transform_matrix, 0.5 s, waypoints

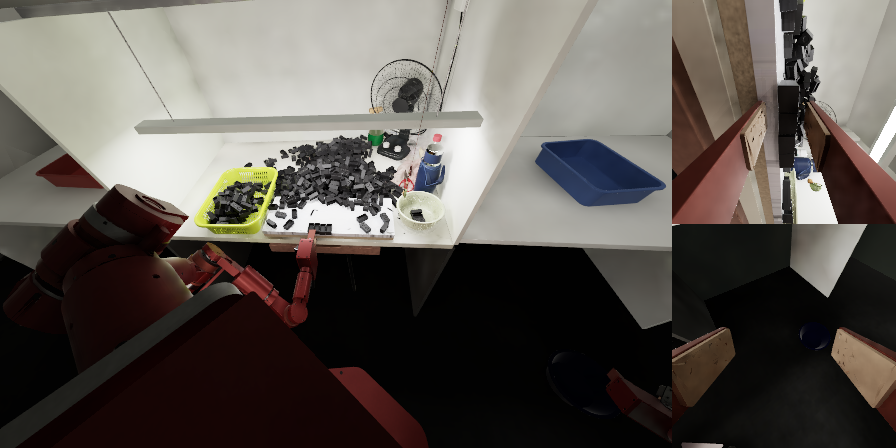R 592 -396 -26, 76 2 -65, 3 -100 0, 74. L 415 493 7, 80 60 -1, 1 0 100, 29. Base. Head 42 50. Camera 110 51 663, 46 47 -75, 66 -74 -6
right matrix: 0.654 0.025 0.756 0.592 0.018 -1.000 0.018 -0.396 0.756 0.002 -0.654 -0.026; gripper: 0.074
left matrix: -0.599 0.009 0.801 0.415 0.801 -0.001 0.599 0.493 0.006 1.000 -0.006 0.007; gripper: 0.029
base: 0.000 0.000 0.000
head: 0.733 0.873

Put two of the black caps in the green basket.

right matrix: 0.654 0.025 0.756 0.592 0.017 -1.000 0.018 -0.396 0.756 0.002 -0.654 -0.026
left matrix: -0.607 0.001 0.795 0.423 0.795 -0.004 0.607 0.499 0.004 1.000 0.001 0.008; gripper: 0.000
head: 0.728 0.871
